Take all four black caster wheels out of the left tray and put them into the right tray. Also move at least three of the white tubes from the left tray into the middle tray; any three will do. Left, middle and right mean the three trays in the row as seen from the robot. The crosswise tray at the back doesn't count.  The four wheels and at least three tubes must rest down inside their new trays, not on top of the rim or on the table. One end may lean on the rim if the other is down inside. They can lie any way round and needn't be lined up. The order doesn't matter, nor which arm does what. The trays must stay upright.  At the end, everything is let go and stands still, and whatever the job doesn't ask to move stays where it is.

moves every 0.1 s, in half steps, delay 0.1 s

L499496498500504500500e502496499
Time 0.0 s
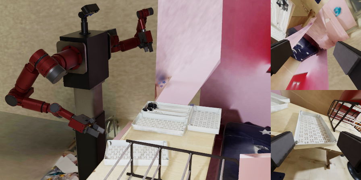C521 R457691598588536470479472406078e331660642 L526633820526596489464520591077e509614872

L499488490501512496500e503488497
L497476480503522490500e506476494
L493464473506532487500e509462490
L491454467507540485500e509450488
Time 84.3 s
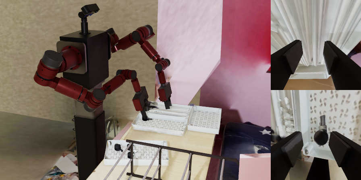C521 R517704690529594515473523406047e448655636 L557708722524597492533500594038e506592763

R497512503 L500506500
R500510500 L500506500
R500510500 L500508500
R500508500 L500510500
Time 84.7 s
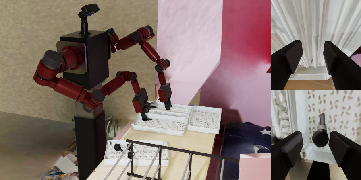C521 R517707691529594515473523407047e447656637 L557709722524597492533500594038e506593763

R500508500 L500510500
R500508500 L500508500
R499508498 L500506500
R499506498 L500506500
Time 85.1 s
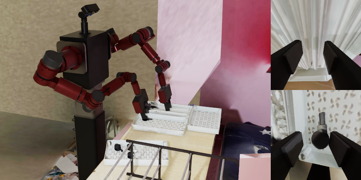C521 R517708691529594515473523407047e447657637 L557711722524597492533500594038e506595763

R499506498 L500506500
R500506500 L500504500
R500506500 L500504500
R500504500 L500506500
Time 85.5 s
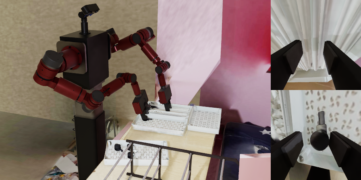C521 R517709691529595515473523407047e446657637 L557712722524597492533500594038e506596763

R498504501 L500506500
R498504501 L500504500
R500506500 L500504500
R499506498 L499504498
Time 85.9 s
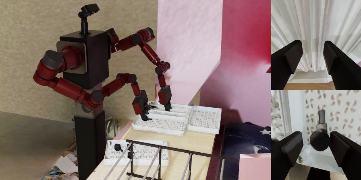C521 R517710691529594515473523407047e446658637 L557713722524597492533500594038e507596763

R499504498 L499504498
R500504500 L500506500
R500504500 L500504500
hold
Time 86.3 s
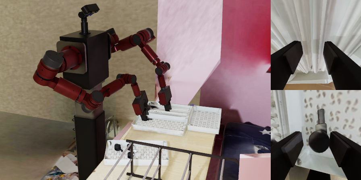C521 R517711691529595515473523407047e446658637 L557714722524597492533500594038e507597763

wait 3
R500502500500500500495 L500500500500502500495
R500502500500500500495 L500500500500502500495
R500500500500500500490 L500502500500500500490
R500500500500500500490 L500502500500500500490
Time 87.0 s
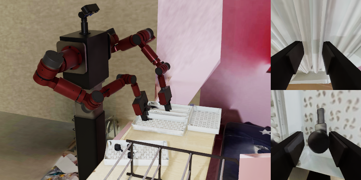C521 R517711691529595515473523407039e446658637 L557714722524597491534500594030e507597763

R500500500500500500490 L500500500500500500490
R500500500500500500495 L500500500500500500490
R500500500500500500495 L500500500500500500490
R500500500500500500495 L500498500500500500495
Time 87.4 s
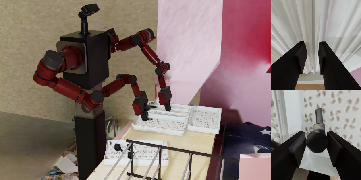C521 R517711691529595515473523407036e446658637 L557714722524597491534500594019e507597763

R500500500500500500505 L500498500500500500495
R500488500 L500488500500500500495
R500476500 L501476502500500500505
R502470499 L503470501
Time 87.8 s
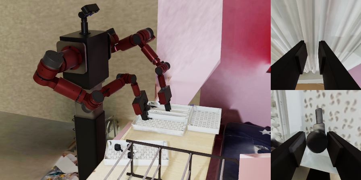C521 R516710690529595515473523407036e446657637 L557713722524597492534500594019e507596763

R502470499 L502470499
R501472502 L502472499
R501472502 L502472499
R501472502 L502470499
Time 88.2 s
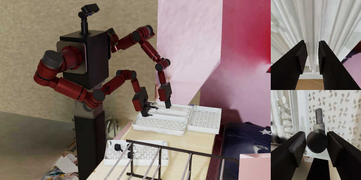C521 R516704690529595515473523407036e448655637 L557707722524597492534500594019e506591764

R501472502 L502470499
R503480501 L502480499
R503492501 L502492499
hold
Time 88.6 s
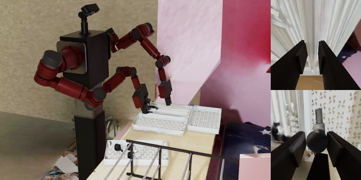C521 R517699691529595515473523407036e449654637 L557702722524597492534500594018e505588764

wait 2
R504498486e500502494
R513500453501504502500e496510478
R522502407503508501500e492518458
R526502364503510501500e484528438
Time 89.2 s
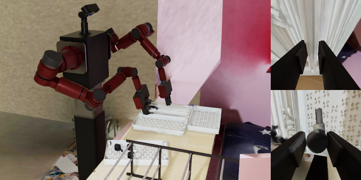C521 R519699683529595515471523407036e448655633 L557702722524597492534500594018e505588764

R523504326503514501500e478530427
R514506300503518501500e469532420
R498508284500518500500e464530417
R481506284500520500500e459528421
